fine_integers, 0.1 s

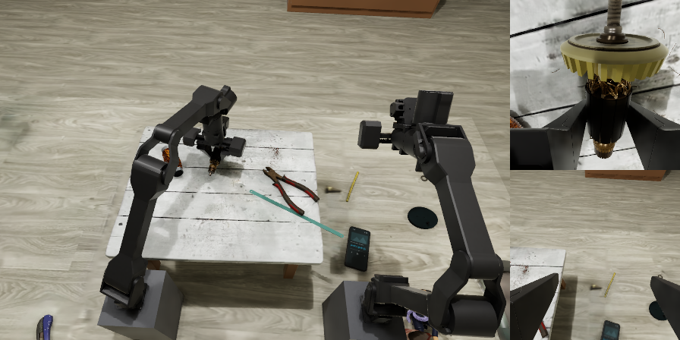R 353 -313 579, 78 -1 -62, 0 -100 2, 86. L 428 142 340, -1 1 -100, -21 -98 0, 31. Camera -174 7 1140, 57 1 -82, 5 -100 2
35283,-31278,57935,28091,153,13608,8600,42788,14158,34000,-31191,3273,221,3073

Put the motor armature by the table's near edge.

35284,-31278,57942,28081,155,13624,8600,40255,12989,34342,-31314,2752,317,0
